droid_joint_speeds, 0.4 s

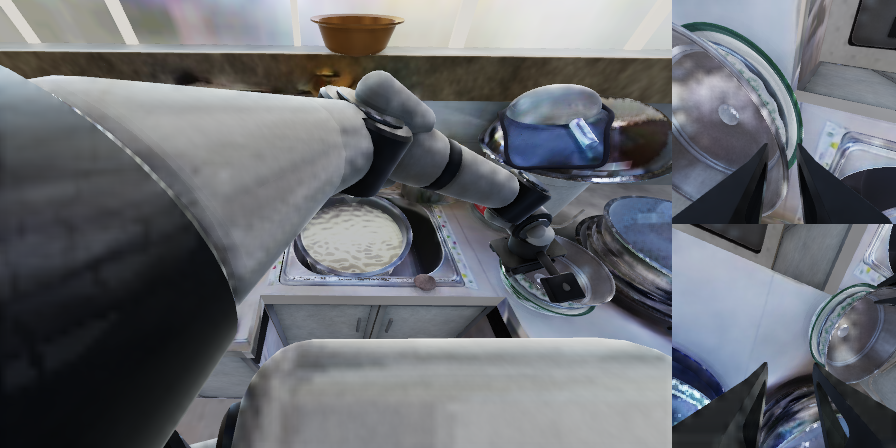R joints -83 133 -96 -112 -28 -46 -32, 170 -443 185, 31 12 -94, 89 32 33, 40. L joints -80 -26 -93 -64 -2 -1 -47, 345 -335 99, 2 -32 -95, -9 94 -32, 25. Torso joints 600. Base. Camera 64 60 533, 70 -1 -72, -1 -100 1

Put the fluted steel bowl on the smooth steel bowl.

[0.00, 0.00, 0.00, 0.00, 0.00, 0.00, 0.00, 0.56, -0.16, 0.16, 0.10, -0.23, 0.06, 0.01, -0.04, 0.72, 0.000, 0.000, 0.000, 0.000]
